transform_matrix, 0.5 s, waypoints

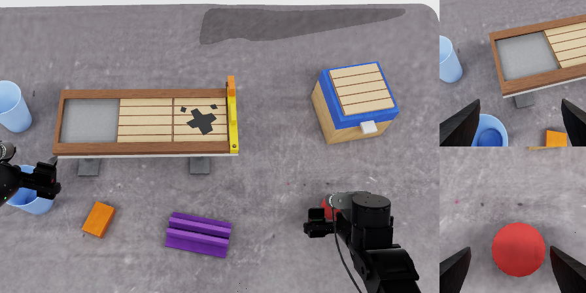R 248 -304 57, 65 1 -76, 1 -100 -1, 73. L 311 263 232, 74 -21 -64, -28 -96 -1, 71. Camera -13 -14 928, 43 -6 -90, -6 -100 4
right matrix: 0.763 0.006 0.647 0.248 -0.001 -1.000 0.010 -0.304 0.647 -0.008 -0.763 0.057; gripper: 0.073
left matrix: 0.613 -0.279 0.740 0.311 -0.183 -0.960 -0.210 0.263 0.769 -0.007 -0.639 0.232; gripper: 0.071

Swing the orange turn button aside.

right matrix: 0.597 -0.017 0.802 0.381 -0.010 -1.000 -0.014 -0.181 0.802 0.001 -0.597 0.146; gripper: 0.074
left gripper: 0.072
